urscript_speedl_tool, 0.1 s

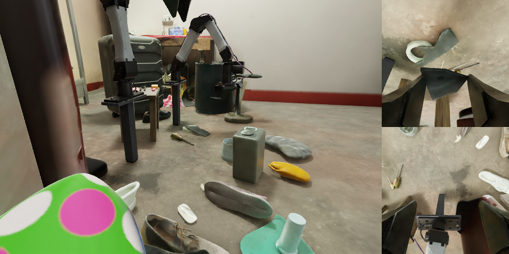R -36 -119 758, 45 88 -14, -31 1 -95, 87. L 183 257 1258, 1 100 1, 36 1 -93, 56. Camera 490, 0 34 94, 100 0 0

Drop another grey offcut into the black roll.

speedl(in_tool([0.000, 0.000, 0.000, 0.00, 0.00, 0.00]), a=5) # right
rq_move(0) # right
speedl(in_tool([0.065, -0.159, -0.162, 0.08, 0.02, -0.21]), a=5) # left
rq_move(209) # left
